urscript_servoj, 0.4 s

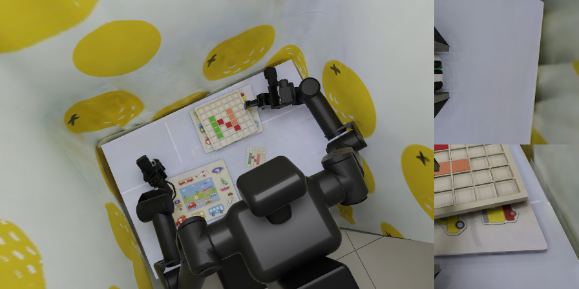R joints -16 -31 8 -84 -113 68 -53, 423 -198 52, 22 46 -86, -21 -84 -50, 90. L joints 21 22 6 -121 41 51 26, 377 324 27, 66 12 -74, 17 -98 0, 44. Camera 67 142 1410, 19 -9 -98, -42 -91 0
servoj([-0.2739, -0.5336, 0.1458, -1.4711, -1.9788, 1.1933, -0.9228]) # right
rq_move(39) # right
servoj([0.3598, 0.3870, 0.1084, -2.1193, 0.7184, 0.8964, 0.4612]) # left
rq_move(149) # left

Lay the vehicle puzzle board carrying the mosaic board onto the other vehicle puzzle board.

servoj([0.3972, 0.3824, 0.1399, -2.1961, 0.7500, 0.9371, 0.4892]) # left
rq_move(102) # left
